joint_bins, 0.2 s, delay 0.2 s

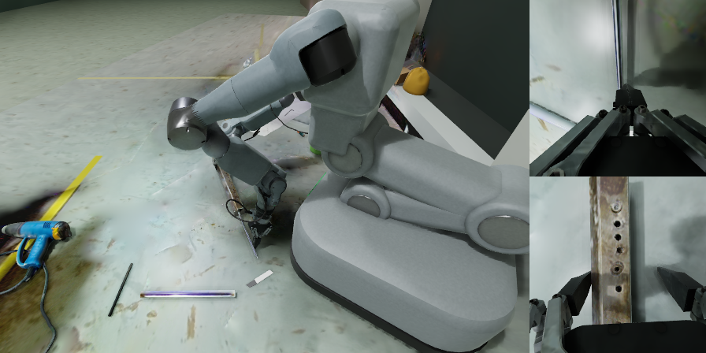R joints -20 87 -44 35 114 -2 48, 581 -79 16, 35 -12 -93, -56 -82 -10, 82. L joints 6 -64 113 -97 -119 12 -60, 161 241 17, 4 33 -94, -59 -75 -29, 0. Camera -209 740 877, 42 -65 -63, -84 -55 0

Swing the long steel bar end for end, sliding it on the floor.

130 127 126 127 138 129 130 199 125 133 130 128 138 133 135 0
